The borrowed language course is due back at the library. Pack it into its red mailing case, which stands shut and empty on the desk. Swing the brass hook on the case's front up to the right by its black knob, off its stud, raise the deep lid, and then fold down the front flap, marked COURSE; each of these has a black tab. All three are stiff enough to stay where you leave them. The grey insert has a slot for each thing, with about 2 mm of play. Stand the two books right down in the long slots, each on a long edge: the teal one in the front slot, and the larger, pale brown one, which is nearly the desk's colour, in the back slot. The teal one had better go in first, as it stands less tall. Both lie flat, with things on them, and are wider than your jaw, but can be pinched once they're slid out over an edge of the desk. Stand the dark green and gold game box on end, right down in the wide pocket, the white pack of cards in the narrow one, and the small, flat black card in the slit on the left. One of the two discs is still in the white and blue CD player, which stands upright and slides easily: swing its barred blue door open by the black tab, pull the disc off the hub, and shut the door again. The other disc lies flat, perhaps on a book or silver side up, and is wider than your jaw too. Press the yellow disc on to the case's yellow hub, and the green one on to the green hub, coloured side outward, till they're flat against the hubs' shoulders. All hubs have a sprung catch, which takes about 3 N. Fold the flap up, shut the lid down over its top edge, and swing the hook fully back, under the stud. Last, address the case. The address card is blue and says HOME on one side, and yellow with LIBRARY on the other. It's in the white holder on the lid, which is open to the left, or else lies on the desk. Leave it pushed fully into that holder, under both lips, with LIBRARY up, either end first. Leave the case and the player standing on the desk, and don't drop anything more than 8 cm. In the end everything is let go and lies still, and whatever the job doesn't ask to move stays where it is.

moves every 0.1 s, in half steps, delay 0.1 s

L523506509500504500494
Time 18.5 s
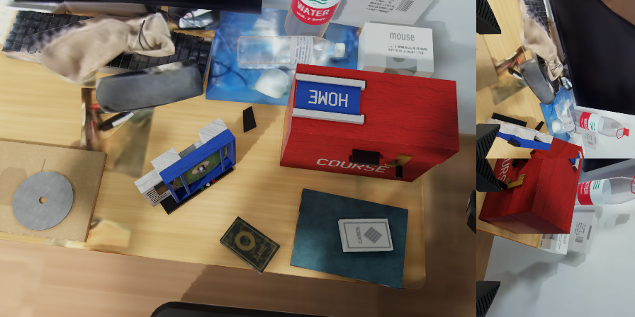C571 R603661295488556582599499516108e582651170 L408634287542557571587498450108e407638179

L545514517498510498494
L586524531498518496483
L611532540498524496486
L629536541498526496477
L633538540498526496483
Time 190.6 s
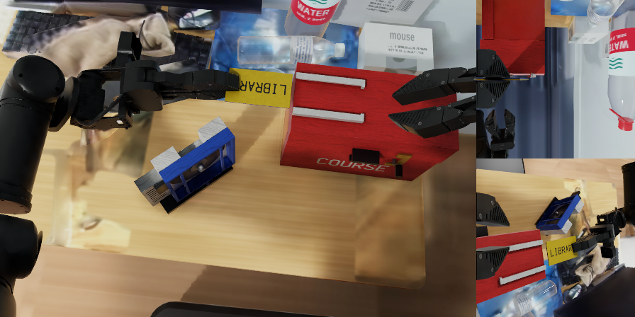C571 R555631311438577518527500596028e625618235 L499658335600500502500400500003e422634266

hold
hold
hold
L510500501
L518500501
L524498499
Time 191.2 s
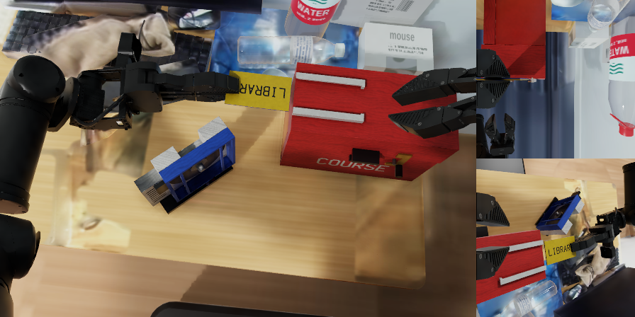C571 R555631311438577518527500596028e625618235 L501659335600501502501400500003e422634265

L522500497
L528500494
L534498494e498504496
L540498494e498504496
L543502489500502500498
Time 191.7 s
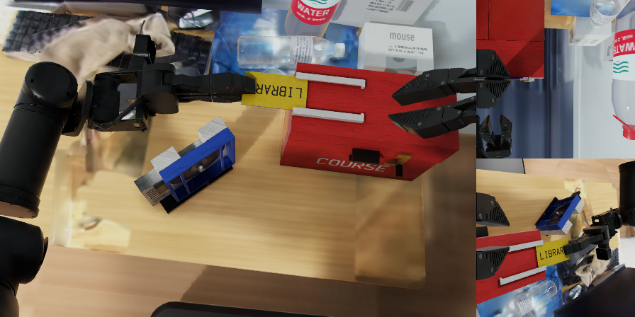C571 R555631311438577518527500596028e625618235 L509659335600500502500400500003e424637265

L548500491
L548500491
L542498494
L536500496
L520500499e498502498
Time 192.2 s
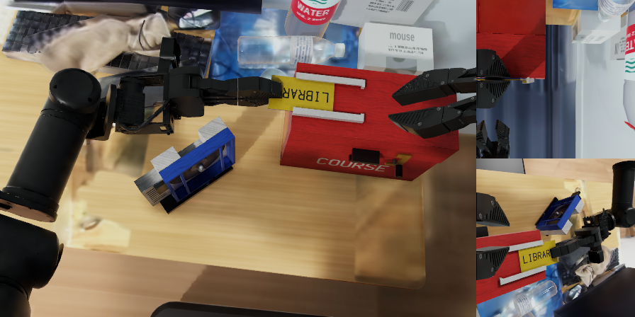C571 R555631311438577518527500596028e625618235 L520659333600500502500400500003e427639264

L506498500e492498496
hold
hold
hold
L502500498500498500514
L500500498500498500510
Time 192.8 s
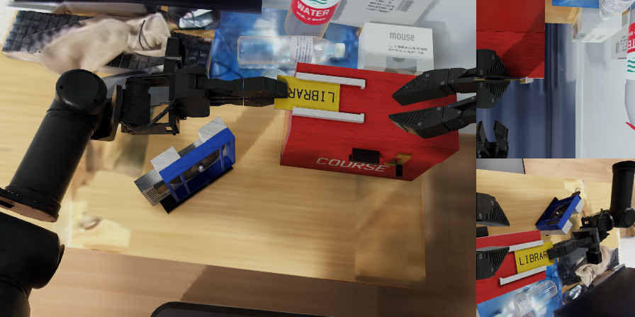C571 R555631311438577518527500596028e625618235 L521659333600500502500400500004e427639264

L498500498500500500507
hold
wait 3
L478502501
L456502501
L458500502506502506500
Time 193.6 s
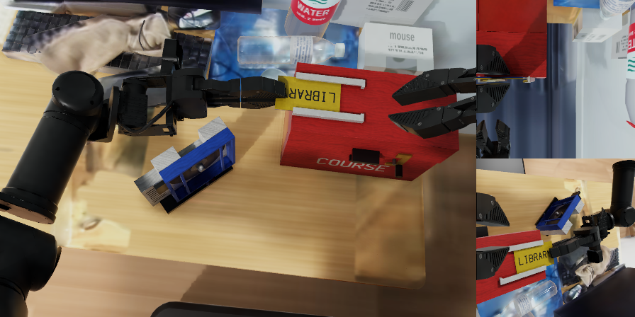C571 R555631311438577518527500596028e625618235 L516659333600500502500400500012e425638264

L472496500513504509500
L486494495531512518500
L493502490544520527500
L500492494552522531500
L500496494556522533500
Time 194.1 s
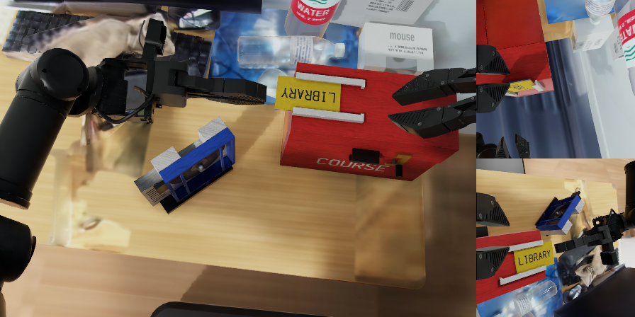C571 R555631311438577518527500596028e625618235 L511660332598521494518407470012e419632266

L502498492556524533500
L504500492556526533500
L504498494556528533495
L504500494554530535495
L508500496550534537500
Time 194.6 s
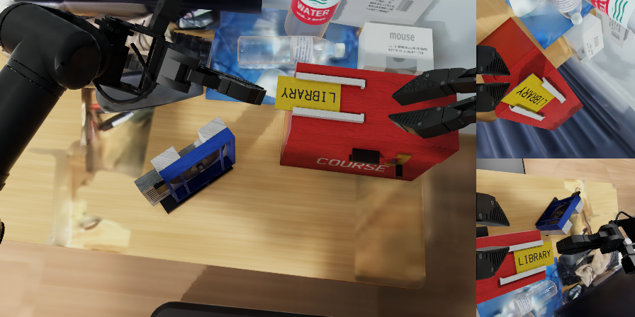C571 R555631311438577518527500596028e625618235 L510662332583555493531444423006e414622270

L510498495548536537500
L512498497544540537500
L512498497540542538500
L516498497534540534500
L516498495530538532500
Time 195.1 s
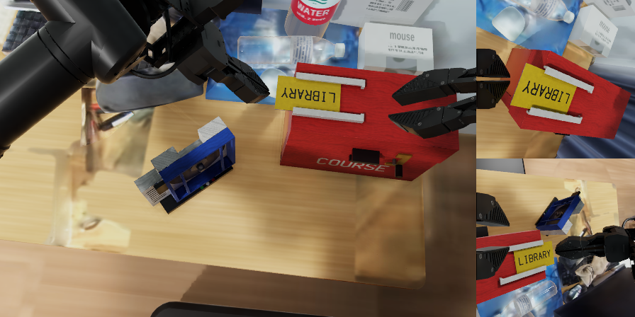C571 R555631311438577518527500596028e625618235 L512662333557582496512487402004e418610278

L520500497521528525500
L526500496515518517500
L532502496508510508500e531502512
L540498492e533510510
L528490492
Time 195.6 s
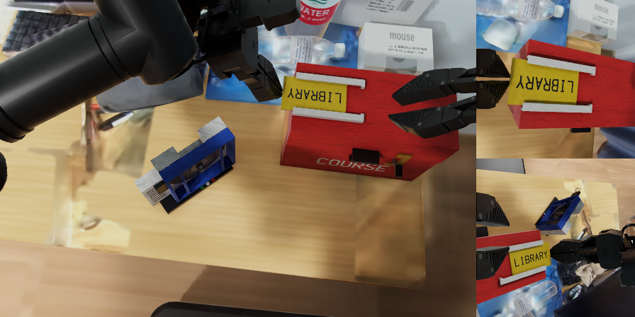C571 R555631311438577518527500596028e625618235 L518662333545589499497500400004e425604283

L508480498
L500482502
L500492500
hold
hold
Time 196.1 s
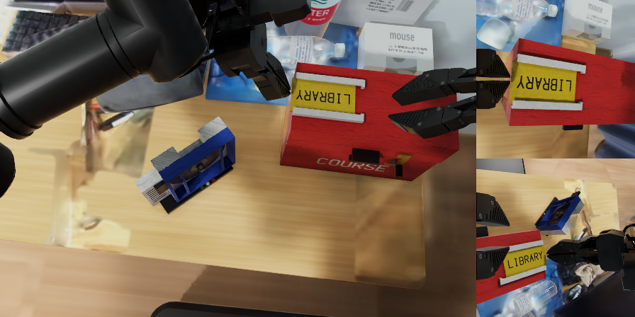C571 R555631311438577518527500596028e625618235 L519659333545589499498500400004e427604284

L502500496
L502500496
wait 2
L504500498
L506500498
L508500498
L508500500
L506500500
L506500502
L506500502
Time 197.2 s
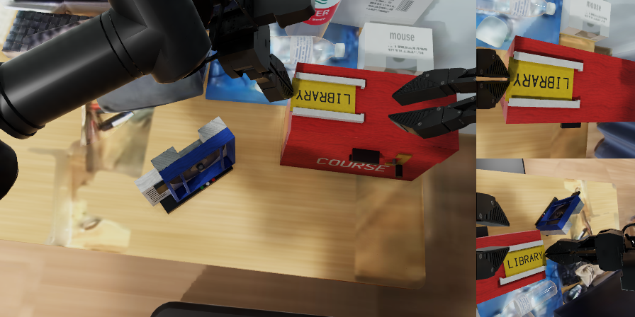C571 R555631311438577518527500596028e625618235 L521659332545589498497500400004e427604284

L508500502
L506500502
L506500502
L506500502
L506500500
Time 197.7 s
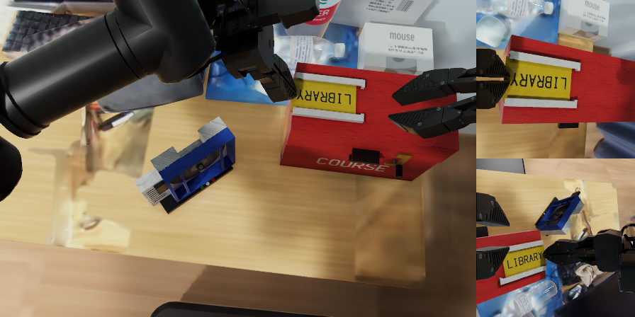C571 R555631311438577518527500596028e625618235 L522659332545589498497500400004e428604284

L506502500
L508502502500498500500
L508502500
L506502500
L506502500
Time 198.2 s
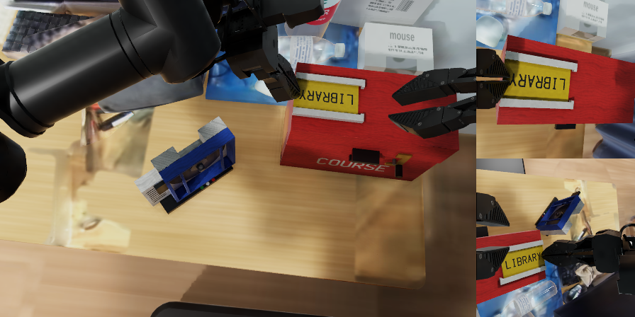C571 R555631311438577518527500596028e625618235 L523659332545589499498500400004e430604284

L508502500
L506502500
L506502500
L504504500
hold
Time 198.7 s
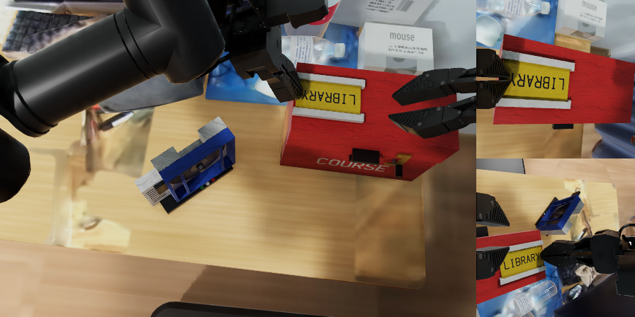C571 R555631311438577518527500596028e625618235 L524659332546589499498500400004e429604284

hold
hold
hold
L500500500
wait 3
L488490499
L476478497
L452466499500500500515
L438458498502500500515
L436460500502500500526
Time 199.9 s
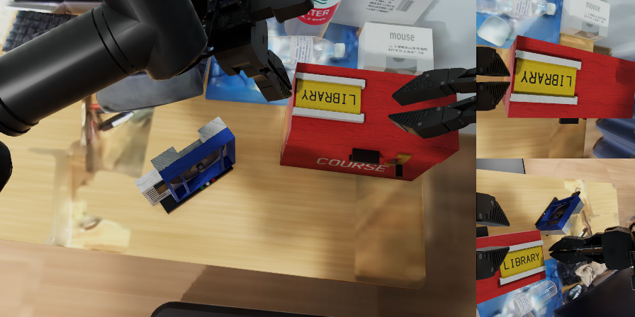C571 R555631311438577518527500596028e625618235 L515654331545589499499499400015e424602283

L444464497502500500519
L458474498502500500518
L470480498502500498511
L486488499500502498506
L496494500
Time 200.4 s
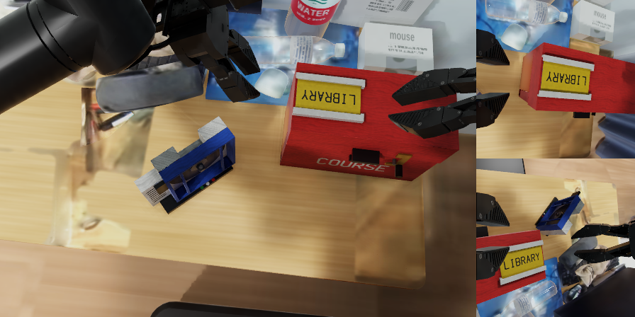C571 R555631311438577518527500596028e625618235 L505648330546589499498499400039e415598280

hold
hold
hold
hold
hold
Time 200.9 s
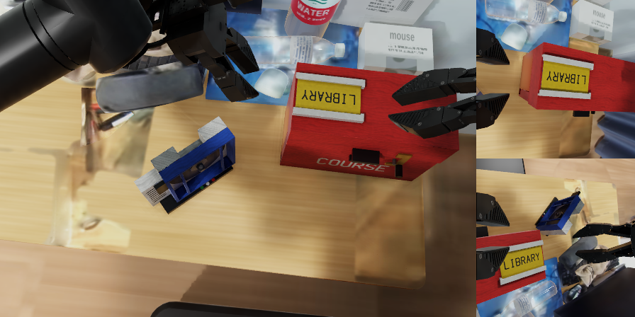C571 R555631311438577518527500596028e625618235 L506648330546589499498499400040e415598279

hold
hold
hold
hold
hold
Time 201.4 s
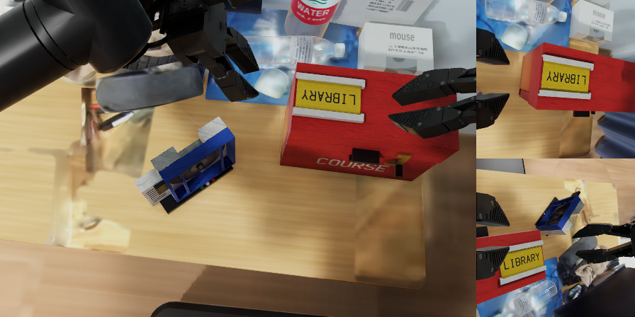C571 R555631311438577518527500596028e625618235 L506648330546589499498500400040e415598279

hold
hold
hold
hold
hold
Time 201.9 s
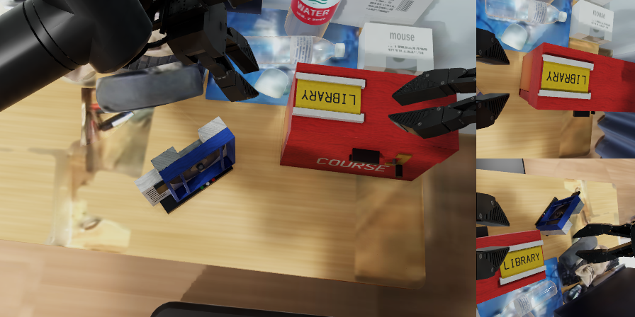C571 R555631311438577518527500596028e625618235 L506648330546589499498500400040e415598279

done
